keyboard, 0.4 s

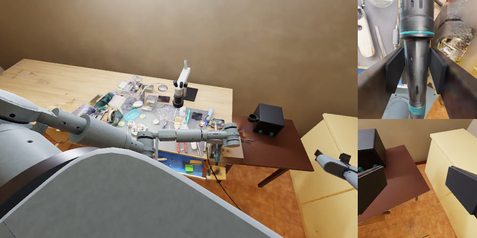R 704 688 307, 42 61 68, 86 -2 -51, 88. L 218 818 449, 3 97 26, 99 0 -11, 35. Base. Head 32 52. Camera 911, 0 79 62, 100 0 0

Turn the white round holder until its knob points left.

L> a1 w1 z11
